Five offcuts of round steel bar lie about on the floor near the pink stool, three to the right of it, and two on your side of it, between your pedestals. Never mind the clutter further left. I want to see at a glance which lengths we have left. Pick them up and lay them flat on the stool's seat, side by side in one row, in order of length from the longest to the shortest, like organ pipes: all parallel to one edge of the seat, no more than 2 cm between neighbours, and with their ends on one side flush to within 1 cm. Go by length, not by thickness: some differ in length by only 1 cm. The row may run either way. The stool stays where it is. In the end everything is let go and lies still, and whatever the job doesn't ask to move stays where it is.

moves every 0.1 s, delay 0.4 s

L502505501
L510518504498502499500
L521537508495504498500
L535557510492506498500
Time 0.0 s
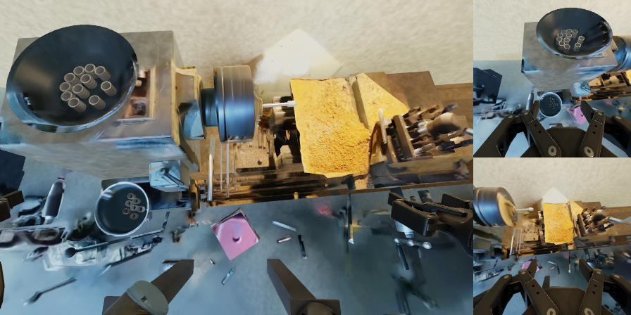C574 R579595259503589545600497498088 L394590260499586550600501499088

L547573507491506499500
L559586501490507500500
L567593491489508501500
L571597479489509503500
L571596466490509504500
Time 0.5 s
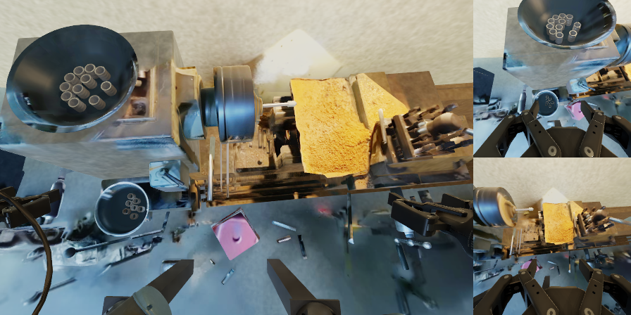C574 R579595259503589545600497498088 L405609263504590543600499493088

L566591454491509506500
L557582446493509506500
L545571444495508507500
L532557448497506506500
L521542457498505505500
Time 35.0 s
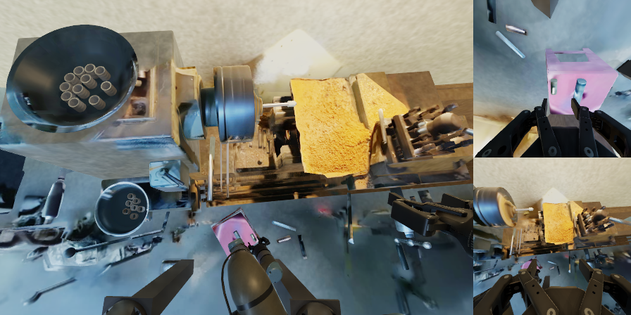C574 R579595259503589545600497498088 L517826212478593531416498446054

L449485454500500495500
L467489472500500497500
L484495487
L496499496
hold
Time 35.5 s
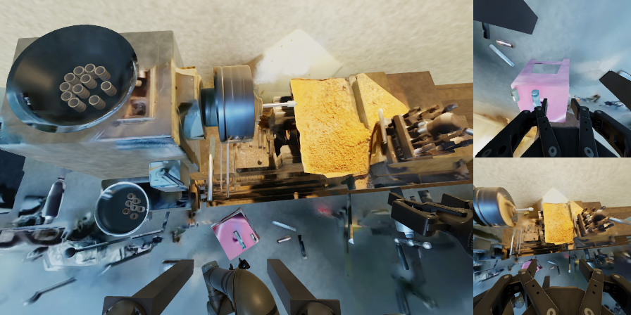C574 R579595259503589545600497498088 L491822184488594532415507447054

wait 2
L496499492
L489494473500501498500
L478488448500501496500
L465481431500502494500
L452477426500502494500
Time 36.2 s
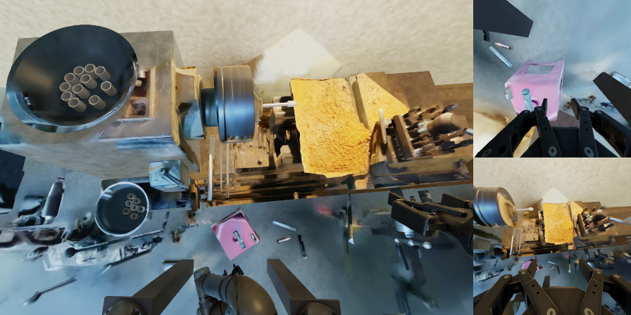C574 R579595259503589545600497498088 L487821180490594532416508447054

L445474432500502494500
L444475444499501495500
L452478460499501496500
L469485477499501497500
L486493490
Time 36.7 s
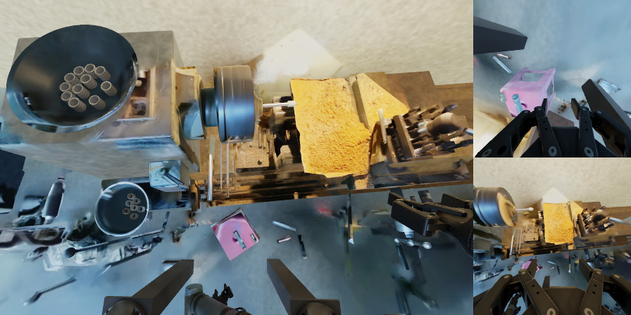C574 R579595259503589545600497498088 L473814154497595532415514449054

L497498498
hold
hold
hold
R498503502500499499500
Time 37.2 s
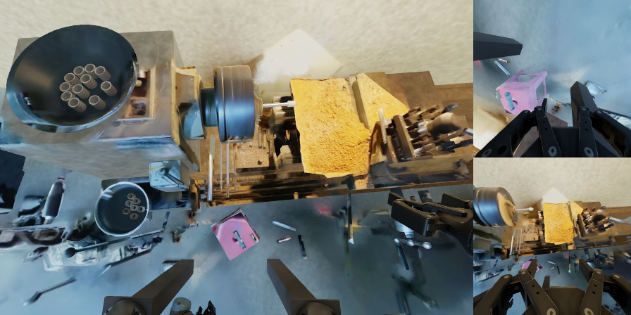C574 R579595259503589545600497498088 L457806140502595531415518450054

R493513508499494498500
R484528516497488495500
R476544522495481493500
R468557525494476491500
R463568524493472489500
R459577520493468488500
R458584514493465487500
R458589506492462488500
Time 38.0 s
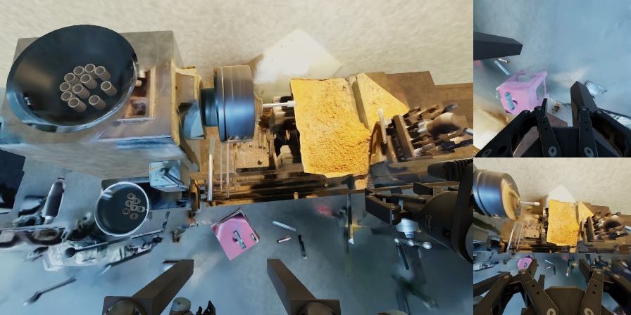C574 R571609266501591542598490519088 L457806140502595531415518450054

R460590497492462488500
R464588488492462488500
R470583481492463488500
R476577476492464489500
R483568474493467491500
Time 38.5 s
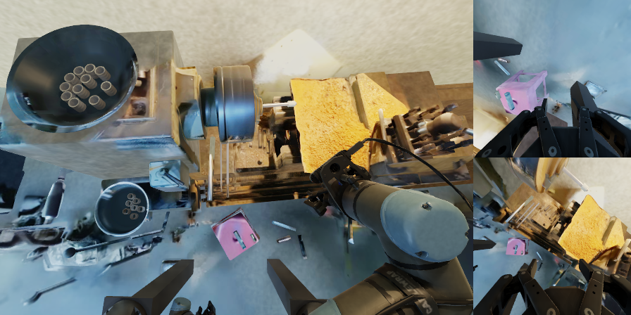C574 R552647272499595531569478569088 L457806140502595531415518450054

R488557473494471493500
R493545476495476494500
R496533480496482495500
R498520488498489497500
R500508494499496499500
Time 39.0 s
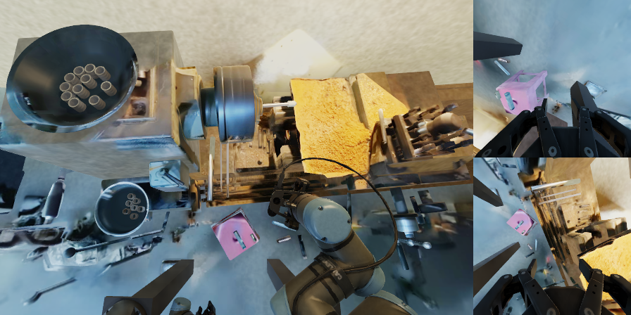C574 R541681261501598520518480596088 L457806140502595531415518450054

R500502499
hold
hold
hold
R498502501500499500500
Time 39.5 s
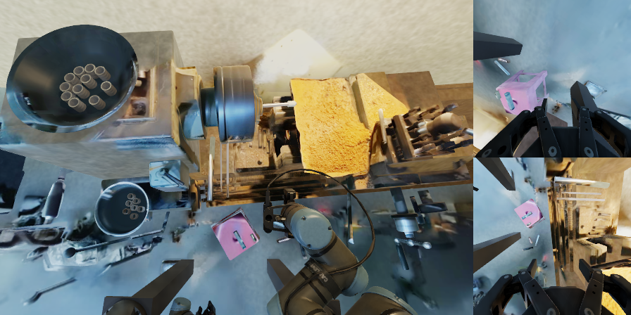C574 R540690256502599517501483599088 L457806140502595531415518450054

R493507502499495499500
R484515504499490499500
R476523506498485499500
R469532506497480499500
R464541505496476498500
R460549503496472498500
R459557499496470498500
R460564494495468498500
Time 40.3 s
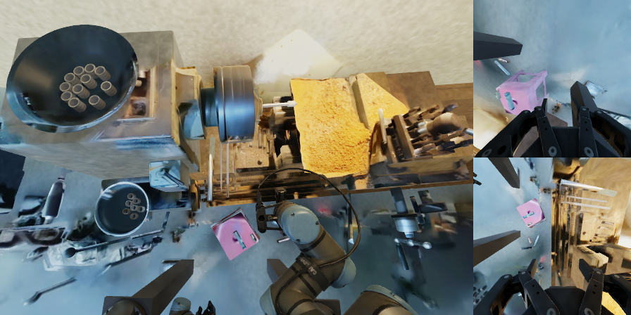C574 R533697258501599514484486598088 L457806140502595531415518450054

R463570487495467498500
R467574482495466498500
R473576476495465499500
R479576472495466499500
R487575468496467499500
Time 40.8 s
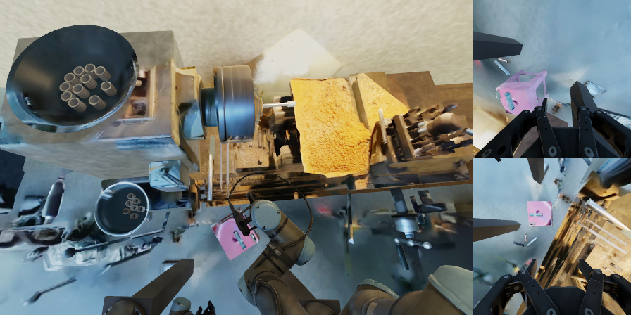C574 R516721257499600508444493583088 L457806140502595531415518450054

R494571466496468499500
R500565465496470499500
R505557466496473500500
R508548469497478500500
R510539474497482500500
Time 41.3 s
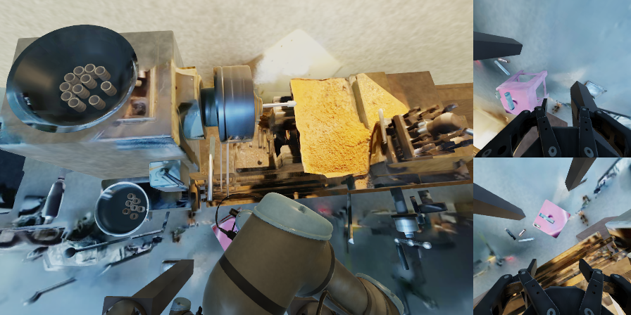C574 R506758244499600500407499538088 L457806140502595531415518450054

R508528480498486500500
R506517488499491500500
R502507494500496500500
R501502499
hold
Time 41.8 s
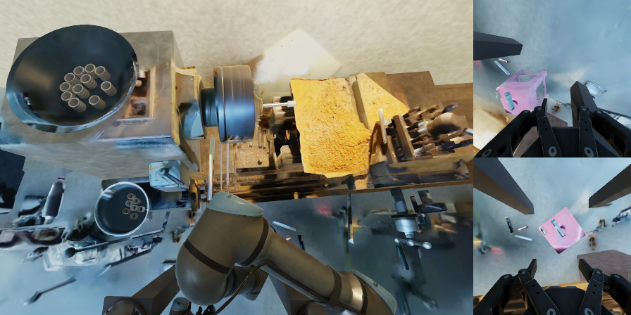C574 R508778232500600494400500506088 L457806140502595531415518450054

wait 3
R501503501
R504512504500496500500
R508525508500492500500
R514538512500488501500
R520548514500486501500
R526556514500484501500
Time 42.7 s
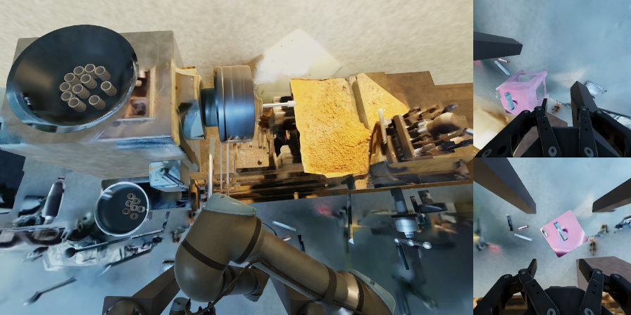C574 R510783230500600494400500500088 L457806140502595531415518450054

R532561511500482501500
R538565508501481501500
R542565504501480501500
R543563499501481501500
R543558494500482500500
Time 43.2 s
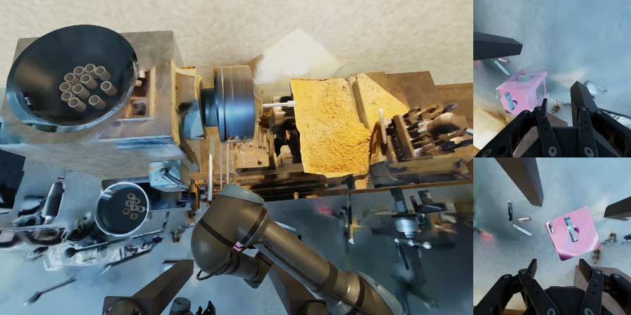C574 R518802235500600494402499479088 L457806140502595531415518450054

R540552491500484500500
R535543490500486500500
R527532490500490501500
R517520493500494500500
R507508497
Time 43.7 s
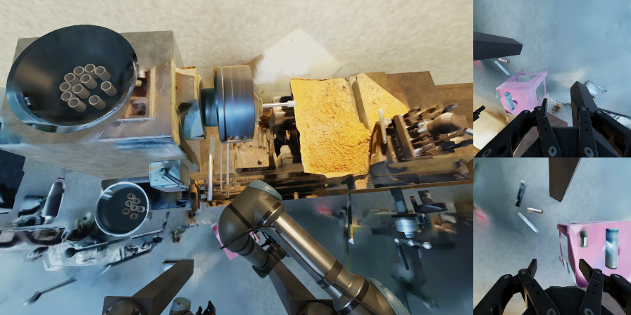C574 R538833236500600495414498449088 L457806140502595531415518450054

R502502500
hold
hold
hold
hold
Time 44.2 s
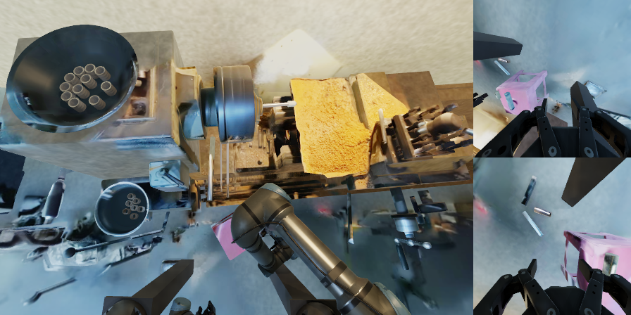C574 R546842233501600495419498441088 L457806140502595531415518450054

R501502500
R504510502500497501500
R509521504501495501500
R515532506501492501500
R520541506501490500500
R525548507500487500500
R528552505500486500500
R532555504501485501500
R534555502501484501500
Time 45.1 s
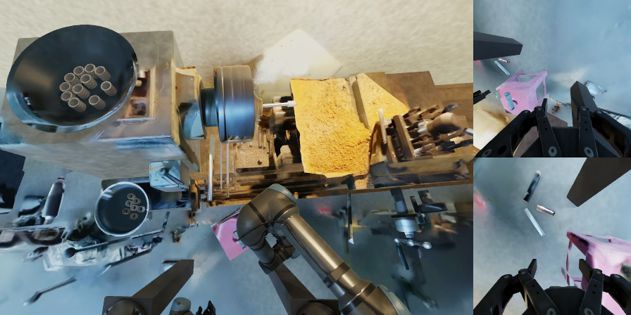C574 R551852235500600497425498434088 L457806140502595531415518450054

R536555499501484501500
R535552497501484500500
R535549494501485500500
R533543492501485500500
R530538490501486500500
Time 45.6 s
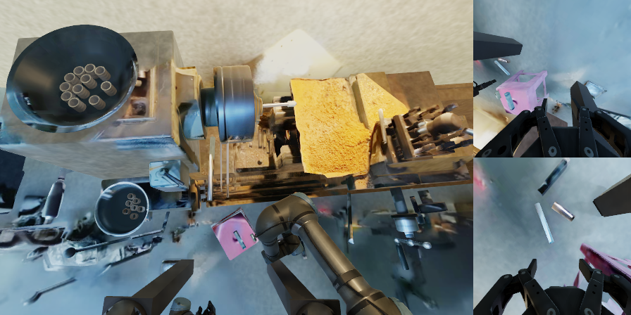C574 R565877237500600498443498418088 L457806140502595531415518450054

R526532490501488500500
R521526491501490500500
R516518492500493500500
R509511494500495500500
R504504497
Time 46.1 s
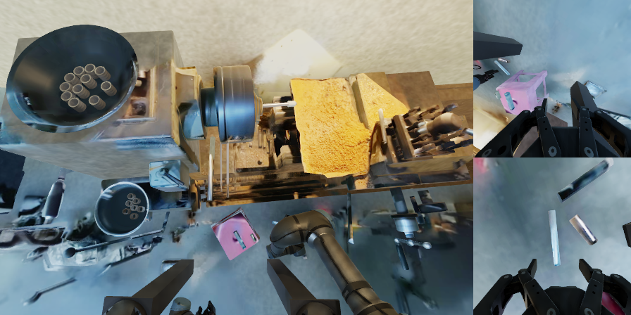C574 R578895235500600500462500408088 L457806140502595531415518450054

hold
hold
hold
hold
R501506501500500500460
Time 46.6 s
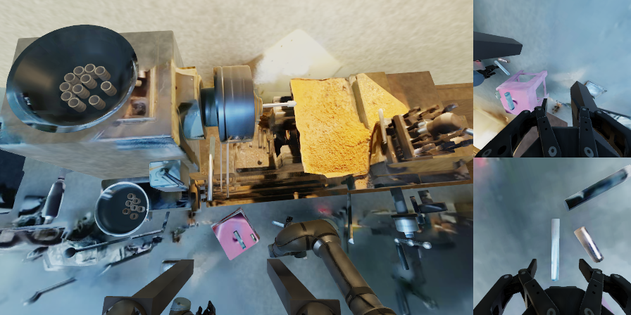C574 R584901232500600500471500404088 L457806140502595531415518450054

R502512501500500500460
R503517501500499500460
R502515499500499500471
R501515499500499500487
R500515499500500500495
R500517499
